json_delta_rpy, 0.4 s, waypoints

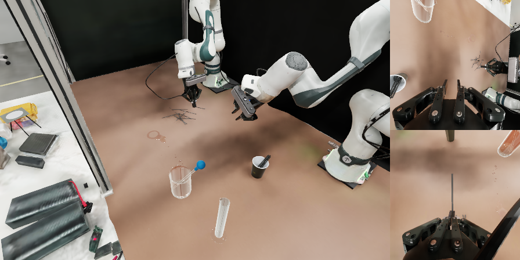R 390 -179 133, 0 34 -94, 100 2 0, 3. L 375 149 257, 8 -52 -85, -1 -86 52, 30. Camera 924 659 789, -41 -64 -65, -84 54 0

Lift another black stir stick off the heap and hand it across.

{"right": {"position": {"x": -2.1, "y": 50.8, "z": 12.2}, "rotation": {"roll": 4.6, "pitch": 0.0, "yaw": 0.0}, "grip": 0.00}, "left": {"position": {"x": 5.0, "y": -28.1, "z": 1.0}, "rotation": {"roll": -5.2, "pitch": 1.1, "yaw": -0.5}, "grip": 0.33}}
